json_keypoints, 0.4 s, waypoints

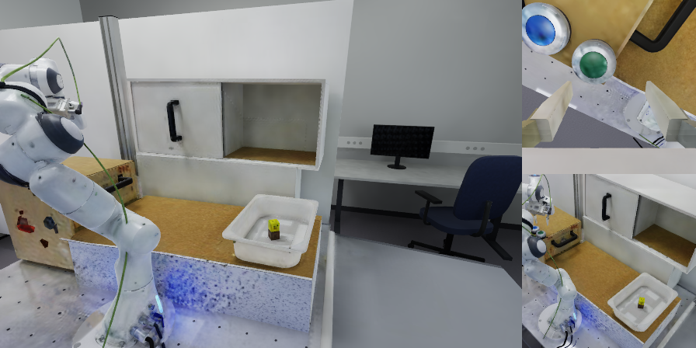R 162 428 336, -1 -1 -100, 53 -85 0, 79. Camera -616 -633 561, 92 28 -29, 29 -96 0
{"arm": {"points": [163.2, 429.0, 456.4, 135.9, 470.4, 336.4, 188.0, 385.9, 336.5]}}

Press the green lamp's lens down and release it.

{"done": true}
